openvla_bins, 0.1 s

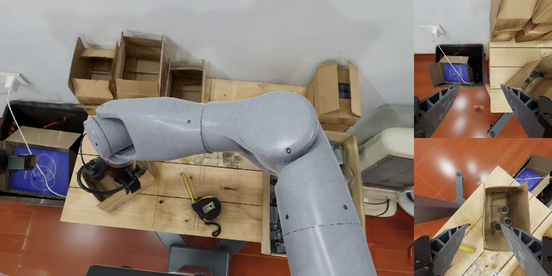R -218 106 775, -19 48 86, -58 -76 29, 60. L -481 57 775, 3 -1 100, 100 9 -3, 78. Camera 942, 0 -35 -94

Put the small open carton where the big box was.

128 129 129 128 128 128 255 128 128 128 128 128 128 255
